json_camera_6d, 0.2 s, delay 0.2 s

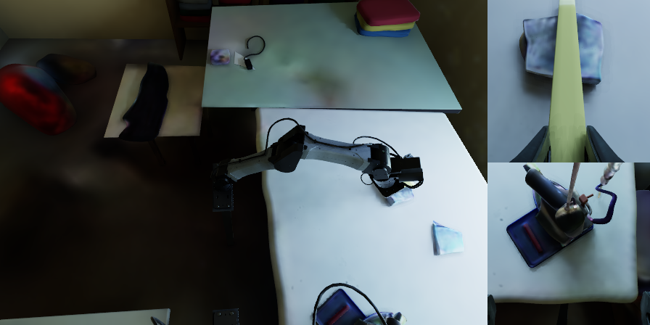R 224 409 510, 48 41 77, 9 86 -51, 98. L 497 76 918, 53 25 81, 37 79 -49, 25. Camera 967, 0 -52 -85
{"right": {"position": [0.224, 0.409, 0.510], "rotation": [0.871, -0.312, -0.380, 0.086, 0.858, -0.507], "gripper": 0.098}, "left": {"position": [0.497, 0.076, 0.918], "rotation": [0.765, -0.555, -0.326, 0.366, 0.792, -0.488], "gripper": 0.025}}

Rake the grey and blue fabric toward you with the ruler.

{"right": {"position": [0.224, 0.409, 0.510], "rotation": [0.871, -0.311, -0.380, 0.086, 0.858, -0.507], "gripper": 0.098}, "left": {"position": [0.423, 0.095, 0.894], "rotation": [0.832, -0.513, -0.211, 0.366, 0.793, -0.486], "gripper": 0.000}}
